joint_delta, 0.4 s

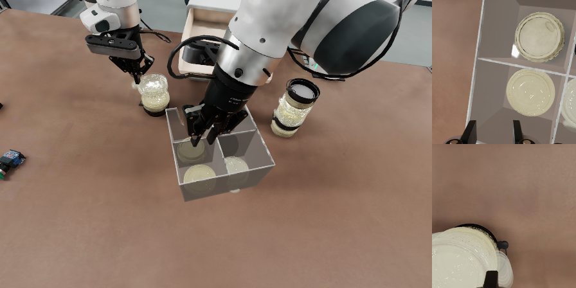R joints 4 1 30 -140 0 141 35, 399 -256 129, 0 0 -100, 0 -100 0, 1. L joints -29 56 -19 -49 8 119 111, 664 -15 210, 11 -28 -95, -48 82 -30, 37. Camera 932 5 567, -59 2 -81, -9 99 9

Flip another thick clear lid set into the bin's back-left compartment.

R512341402481790451263499 L557383447334287576136539
